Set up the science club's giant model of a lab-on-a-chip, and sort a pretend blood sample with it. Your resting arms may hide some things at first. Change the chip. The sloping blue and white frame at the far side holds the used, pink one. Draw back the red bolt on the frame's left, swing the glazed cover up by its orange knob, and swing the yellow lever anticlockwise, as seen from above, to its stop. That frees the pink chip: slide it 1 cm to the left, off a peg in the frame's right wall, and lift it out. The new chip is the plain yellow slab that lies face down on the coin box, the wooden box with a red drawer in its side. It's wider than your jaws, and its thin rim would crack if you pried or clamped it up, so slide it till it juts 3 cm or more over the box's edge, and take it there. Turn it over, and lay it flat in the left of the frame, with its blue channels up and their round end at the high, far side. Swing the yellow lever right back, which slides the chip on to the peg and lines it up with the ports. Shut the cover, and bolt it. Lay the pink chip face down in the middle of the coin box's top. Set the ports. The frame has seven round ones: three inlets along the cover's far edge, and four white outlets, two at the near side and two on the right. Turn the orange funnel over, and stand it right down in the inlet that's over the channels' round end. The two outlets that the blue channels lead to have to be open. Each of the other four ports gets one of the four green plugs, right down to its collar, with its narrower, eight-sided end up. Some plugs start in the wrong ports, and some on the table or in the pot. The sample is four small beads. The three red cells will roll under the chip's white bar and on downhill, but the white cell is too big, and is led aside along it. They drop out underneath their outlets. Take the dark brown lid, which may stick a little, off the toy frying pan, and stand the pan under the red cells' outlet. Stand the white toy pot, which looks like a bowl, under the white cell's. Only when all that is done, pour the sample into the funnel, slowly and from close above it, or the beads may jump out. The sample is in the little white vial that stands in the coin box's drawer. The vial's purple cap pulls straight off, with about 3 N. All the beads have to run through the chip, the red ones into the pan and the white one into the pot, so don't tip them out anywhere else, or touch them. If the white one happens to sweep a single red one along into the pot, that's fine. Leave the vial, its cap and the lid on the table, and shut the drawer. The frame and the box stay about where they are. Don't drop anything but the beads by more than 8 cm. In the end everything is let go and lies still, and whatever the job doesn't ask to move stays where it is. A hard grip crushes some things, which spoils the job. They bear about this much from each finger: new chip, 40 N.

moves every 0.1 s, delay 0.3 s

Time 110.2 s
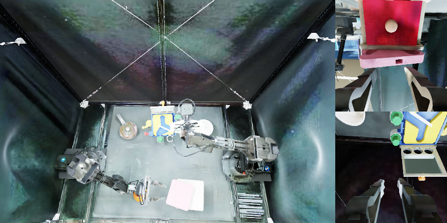C566 R516727338497572569400500495021 L494779252600501491509499600046

L517499499
L517499499
L517498499
L518497498
L518498499
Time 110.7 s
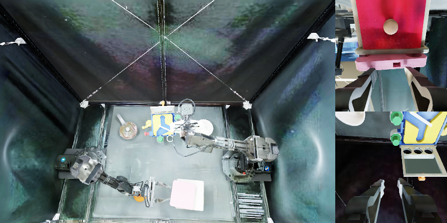C566 R516727338497572569400500495021 L501779251600501492508499600046

L517498498
L516498499
L514497498
L509497499
L504496498
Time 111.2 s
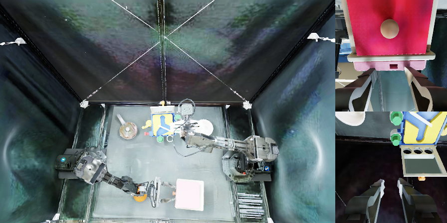C566 R516727338497572569400500495021 L508780251600501492508499600046

L502496499
L501496499
L501496498
L501497499
L501496499
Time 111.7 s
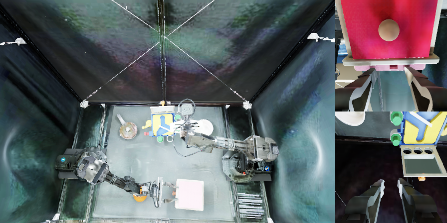C566 R516727338497572569400501495021 L511780251600501492508498600046

L500495499
L500496499
L501496499
L501496499
L501496499
L500495499
L500496499
L500495499
L500496499
L500496499
L500496499
L500496499
L500496499
L500497499
L500497500
L500497499
L500497499
L500497499
L494495500500501499486
L488493500500501499486
L477489503500501500492
L470488505
L468489511501501506500
L469491519503502510500
L471494534505503516500
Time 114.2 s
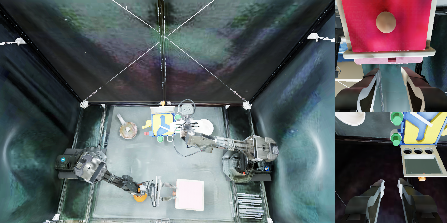C566 R516727338497572569400501495021 L505776252600501492508498600033

L473496548508502521500
L471498560511502524500
L469500563512502526500
L467501565513501527500
L466502565514500528500
